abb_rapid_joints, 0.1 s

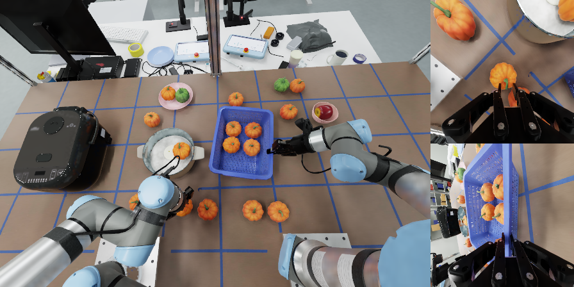R joints 66 -86 134 -125 -49 -19, 441 -229 104, 11 66 -74, -13 -73 -67, 14. L joints -111 -76 -143 -50 91 -68, 235 143 87, 0 -1 -100, 72 -69 1, 30. Camera 158 -17 806, 43 3 -90, -2 -100 -5
T_ROB_R: MoveAbsJ [66.1,-86.5,134.1,-125.3,-48.7,-19.0], vmax, fine, tool0;
T_ROB_R: g_MoveTo 13.9;
T_ROB_L: MoveAbsJ [-110.9,-75.9,-143.4,-49.8,90.5,-67.6], vmax, fine, tool0;
T_ROB_L: g_MoveTo 29.9;

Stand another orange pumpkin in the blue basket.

T_ROB_R: g_MoveTo 0.0;
T_ROB_L: MoveAbsJ [-111.0,-76.6,-143.9,-48.7,90.5,-67.4], vmax, fine, tool0;
T_ROB_L: g_MoveTo 29.5;
